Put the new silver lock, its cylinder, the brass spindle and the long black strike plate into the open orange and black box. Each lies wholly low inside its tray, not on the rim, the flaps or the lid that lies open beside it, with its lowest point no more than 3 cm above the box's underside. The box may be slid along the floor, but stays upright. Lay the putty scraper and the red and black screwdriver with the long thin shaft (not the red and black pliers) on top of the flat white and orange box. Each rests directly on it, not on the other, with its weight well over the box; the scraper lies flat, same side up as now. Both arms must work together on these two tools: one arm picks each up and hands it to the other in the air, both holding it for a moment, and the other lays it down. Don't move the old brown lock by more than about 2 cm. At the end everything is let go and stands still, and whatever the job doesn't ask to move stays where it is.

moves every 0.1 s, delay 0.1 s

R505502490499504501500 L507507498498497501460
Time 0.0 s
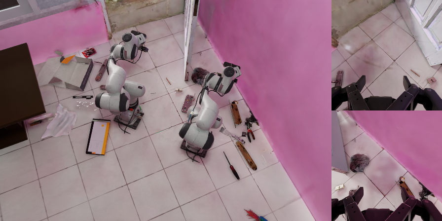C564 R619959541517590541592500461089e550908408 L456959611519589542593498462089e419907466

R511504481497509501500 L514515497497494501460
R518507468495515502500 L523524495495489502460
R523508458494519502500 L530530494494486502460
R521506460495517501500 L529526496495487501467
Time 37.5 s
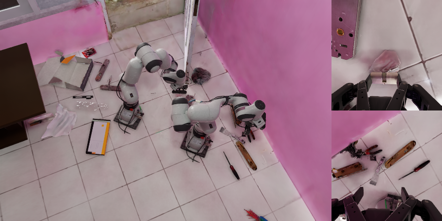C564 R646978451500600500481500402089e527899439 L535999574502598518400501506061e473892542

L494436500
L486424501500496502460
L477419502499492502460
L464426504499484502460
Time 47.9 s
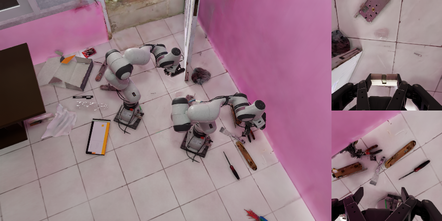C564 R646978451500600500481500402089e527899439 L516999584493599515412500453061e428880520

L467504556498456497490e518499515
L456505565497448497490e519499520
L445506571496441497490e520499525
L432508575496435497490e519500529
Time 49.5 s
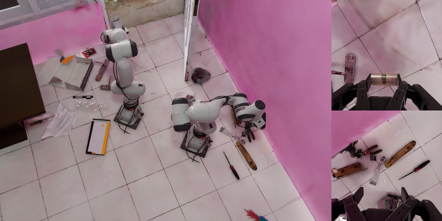C564 R646978451500600500481500402089e527899439 L406999645506600492600494496061e430884550

L402510476493441499490e471511519
L391512465493435499490e466513517
L384513454493435499490e462514515
L390513447493438499490e461514511
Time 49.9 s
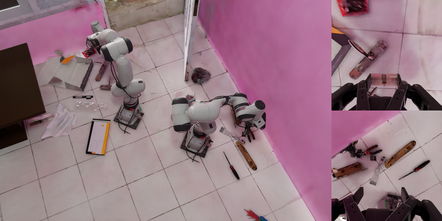C564 R646978451500600500481500402089e527899439 L373999638511599493585494552061e421887555

L405511446493444499490e464514508
L423509450493451498490e469513505
L440507458494459498490e474511503
L456505467495468498490e480509503
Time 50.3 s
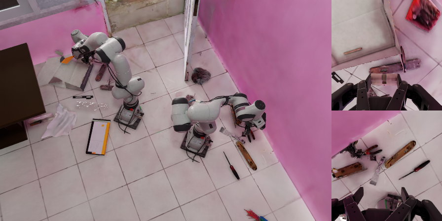C564 R646978451500600500481500402089e527899439 L342999622515599496546497589061e410891557

L473503478496477499490e487506502
L487500489497486499490e494504502
L497498496497491499490
L501497499497495499490
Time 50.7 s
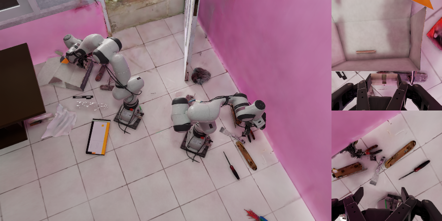C564 R646978451500600500481500402089e527899439 L333999615516599497527498596061e406893557

L501497499497496499490
L502497498498496499490
L502497498498496499490
L501497498498497500490
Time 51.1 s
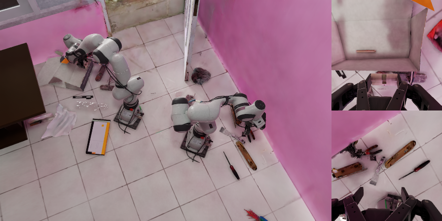C564 R646978451500600500481500402089e527899439 L333999615517599497524499597061e406893557

L501498498
L500499498
L500499498
L499500498
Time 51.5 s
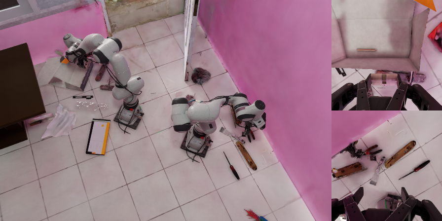C564 R646978451500600500481500402089e527899439 L333999616517598496522500598061e406893558

L499500498
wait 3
L493506506
L485512513
L482526516
L481539517
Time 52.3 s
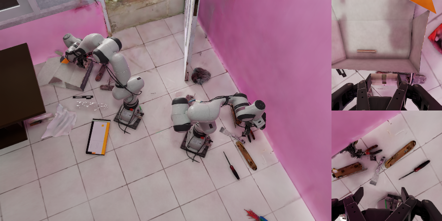C564 R646978451500600500481500402089e527899439 L331999616516599496522501598061e405894559

L484543516
L487549514
L490550512503501500490
L492548510504501500490
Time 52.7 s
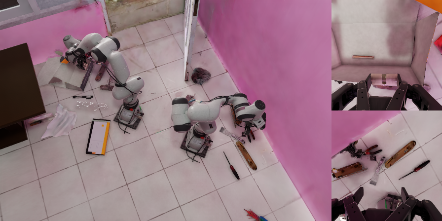C564 R646978451500600500481500402089e527899439 L328999618517598493522504598061e400900566

L494536508504501500490
L494530508505501500490
L494525508505501500490
L495523508505502500490
